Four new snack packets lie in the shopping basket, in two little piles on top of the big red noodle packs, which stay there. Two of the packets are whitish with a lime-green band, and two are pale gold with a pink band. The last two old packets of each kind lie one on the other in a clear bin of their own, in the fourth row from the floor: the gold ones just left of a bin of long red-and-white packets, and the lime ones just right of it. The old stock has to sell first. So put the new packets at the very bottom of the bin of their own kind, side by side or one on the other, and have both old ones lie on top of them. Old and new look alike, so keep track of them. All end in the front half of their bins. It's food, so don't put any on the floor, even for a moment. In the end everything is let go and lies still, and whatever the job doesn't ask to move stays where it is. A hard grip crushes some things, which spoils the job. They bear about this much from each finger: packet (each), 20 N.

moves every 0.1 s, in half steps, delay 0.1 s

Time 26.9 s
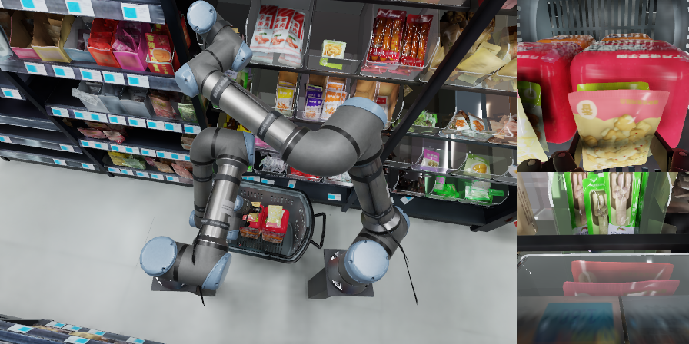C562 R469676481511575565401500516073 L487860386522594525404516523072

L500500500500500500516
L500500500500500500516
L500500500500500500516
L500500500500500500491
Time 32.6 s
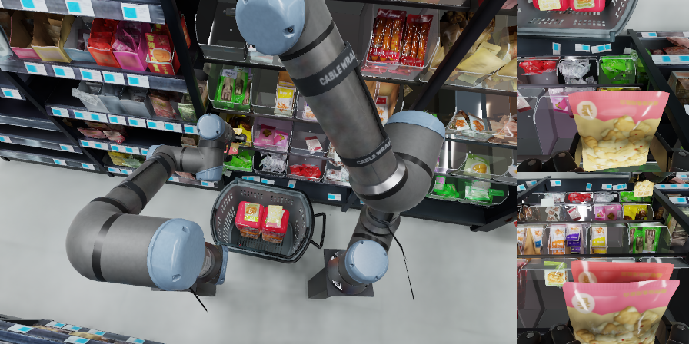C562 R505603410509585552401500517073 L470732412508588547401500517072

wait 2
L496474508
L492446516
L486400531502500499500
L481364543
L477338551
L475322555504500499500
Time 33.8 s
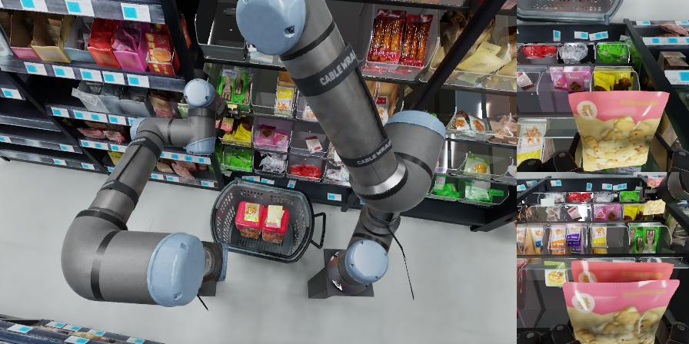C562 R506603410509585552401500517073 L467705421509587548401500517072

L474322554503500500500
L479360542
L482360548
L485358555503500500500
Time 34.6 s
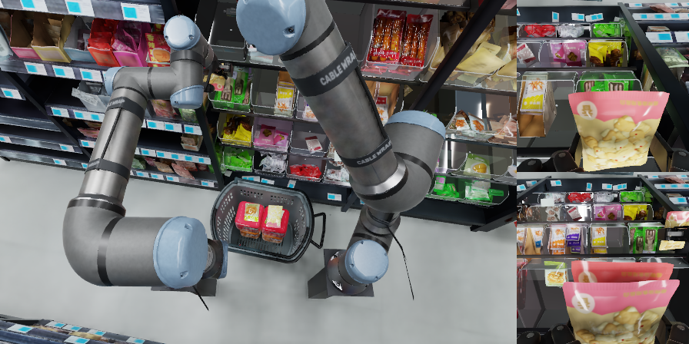C562 R506603410509585552401500517073 L463669436509586550401500517072

L514398608513500497500
L515404613513500497500
L520408612512500499500
L515432583509500498500
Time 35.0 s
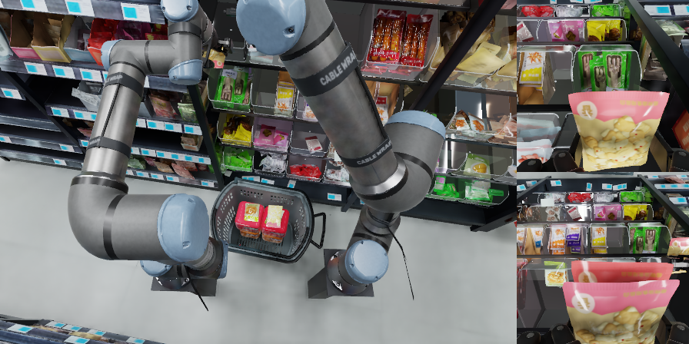C562 R506603410509585552401500517073 L464657448509583555401500517072

L511454555
L506474531
L504486515
L502492506
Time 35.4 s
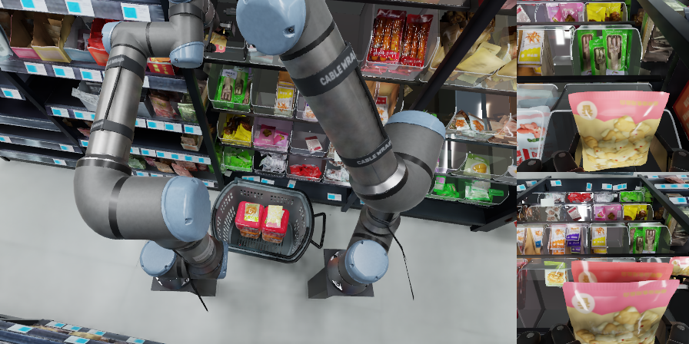C562 R506603410509585552401500517073 L465651456510582557401500517072

L501494502
hold
hold
hold
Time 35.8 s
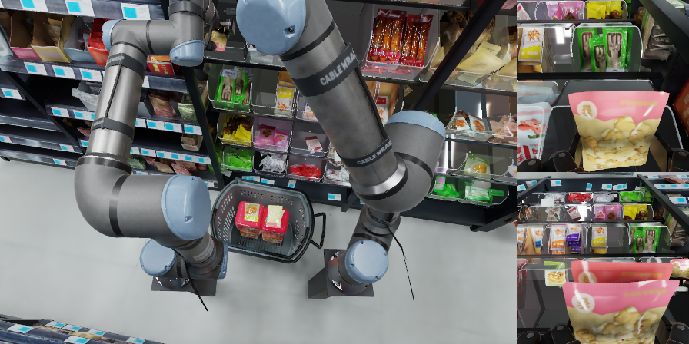C562 R506603410509585552401500517073 L466650457510581557401500517072

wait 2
L501502512
L506502523
L507502535
L511502543
L512502547
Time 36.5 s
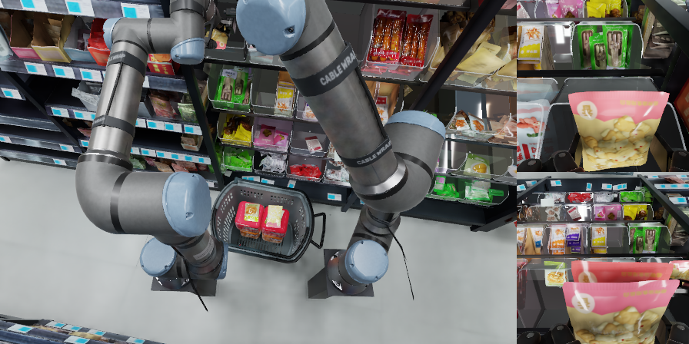C562 R506603410509585552401500517073 L466650458510581557401500517072

L510502548
L511502550
L510502545502500499500
L509508544504500499500
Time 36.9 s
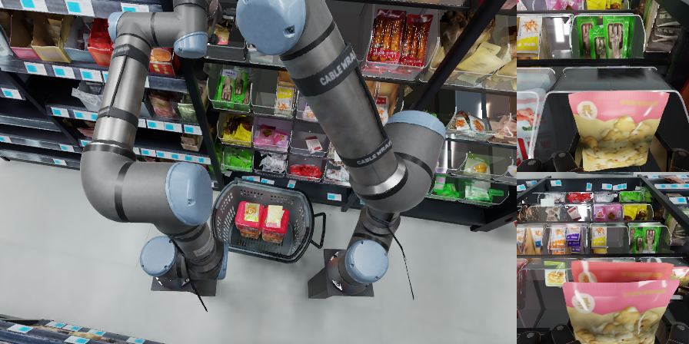C562 R506603410509585552401500517073 L467650464510581557401500517072

L509512544507500499500
L508516545509500498500
L508520545509500498500
L508524545510500497500
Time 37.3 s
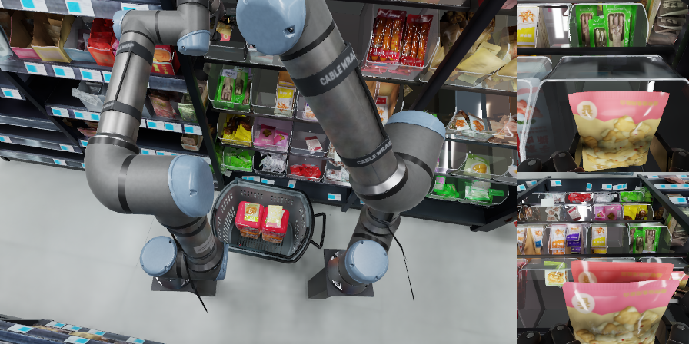C562 R506603410509585552401500517073 L468651470510580559401500517072

L508526545510500497500
L508526545512500499500
L508526545512500499500
L507522535507500499500
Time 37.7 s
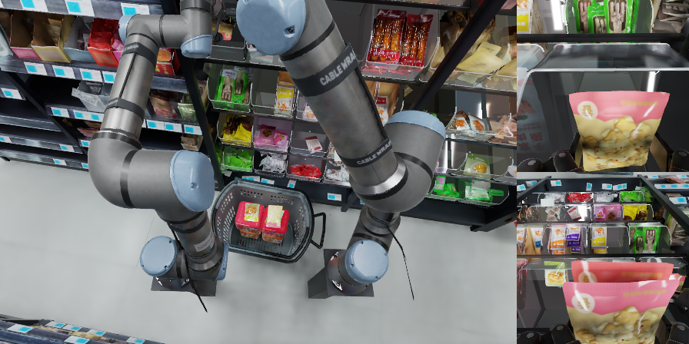C562 R506603410509585552401500517073 L469653475511577563401500517072

L505528526
L505536519
L504542515
L503548513
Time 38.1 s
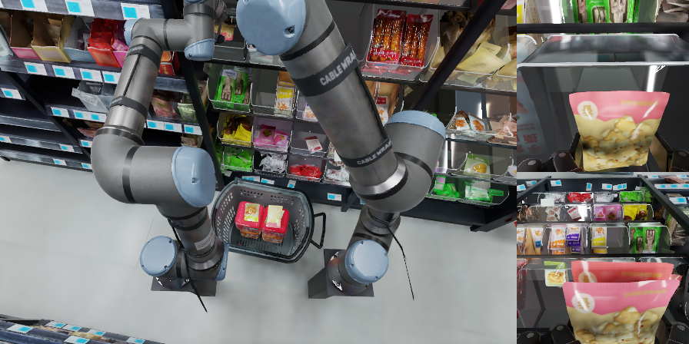C562 R506603410509585552401500517073 L470656479511575565401500517072

L501550512
L501552512
L501552512
L501552512
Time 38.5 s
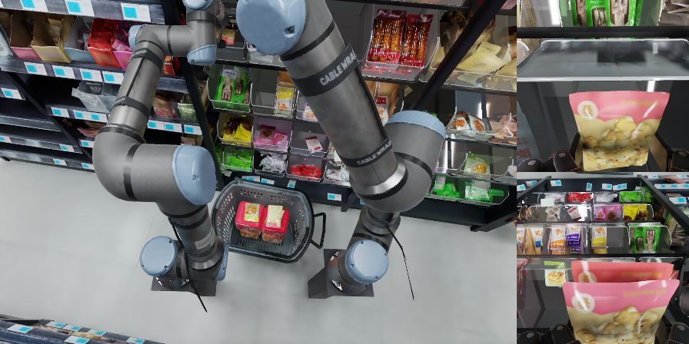C562 R506603410509585552401500517073 L470662480511575565401500517072

L502544509
L502544506
L500544503
L501548502
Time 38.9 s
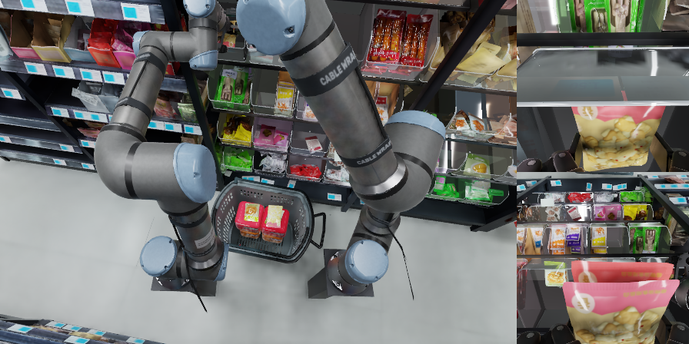C562 R506603410509585552401500517073 L470667481511575565401500517072

L500550500
L500542500
L500530500
L500518500
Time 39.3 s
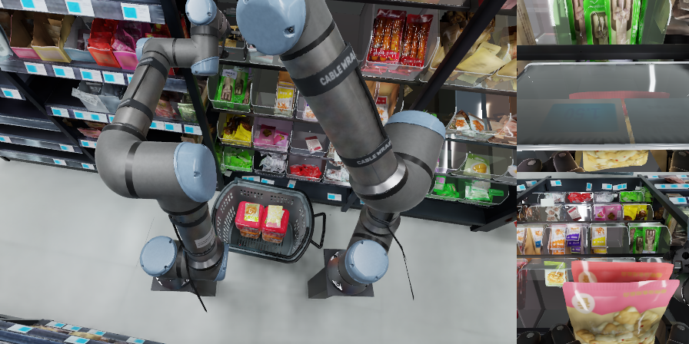C562 R506603410509585552401500517073 L470672481511575565401500517072

L500512500
L500508500
L500506500500500500511
L500502500500500500511
